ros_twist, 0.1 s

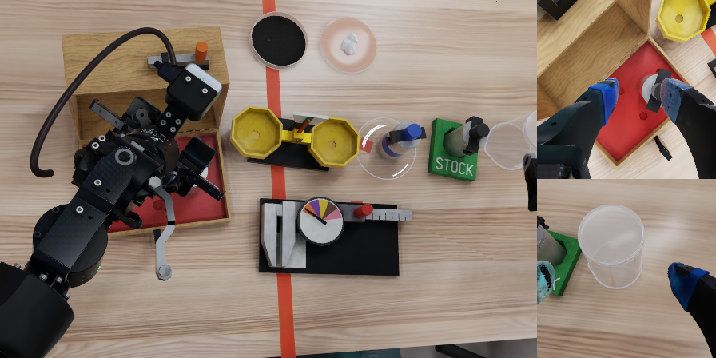R 346 -374 106, 78 9 -62, 11 -99 0, 89. L 352 157 148, 42 -33 -84, -60 -80 2, 34. Camera 152 207 873, 20 -20 -96, -4 -98 20

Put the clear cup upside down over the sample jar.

right_twist: {linear: {x: 0.000, y: 0.000, z: 0.000}, angular: {x: 0.00, y: 0.00, z: 0.00}}
right_gripper: {position: 0.089}
left_twist: {linear: {x: 0.064, y: -0.014, z: 0.051}, angular: {x: 0.08, y: 0.13, z: 0.67}}
left_gripper: {position: 0.035}
